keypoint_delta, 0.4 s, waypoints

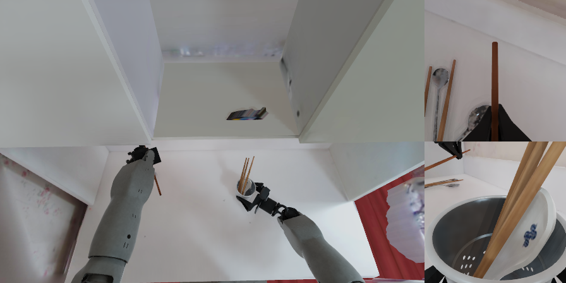R 135 889 315, -82 9 57, 57 1 82, 76. L -283 826 438, -18 88 45, 92 -1 38, 6. Base. Camera 943, 0 84 54, 100 0 0

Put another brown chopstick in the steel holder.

R500500500508500511492500489 L604455462521465550529466564 B500500500
